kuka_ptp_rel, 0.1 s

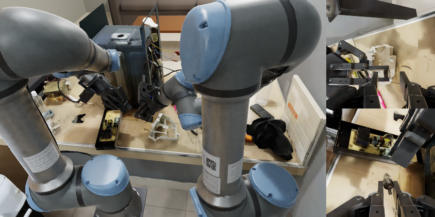R joints 109 -80 139 -177 -54 -77, 349 207 106, 18 68 -71, 93 12 35, 15. L joints 101 -88 122 -100 -129 -146, 349 252 137, -18 -68 -71, 19 68 -71, 32. Camera -334 -11 746, 74 12 -66, 10 -99 -7

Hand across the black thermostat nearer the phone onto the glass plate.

R: PTP_REL {A1 0.00, A2 0.03, A3 0.02, A4 -0.07, A5 0.01, A6 0.00}
R: GRIP(0.1)
L: PTP_REL {A1 -0.12, A2 0.07, A3 0.20, A4 -0.29, A5 -0.06, A6 -0.15}
L: GRIP(31.6)
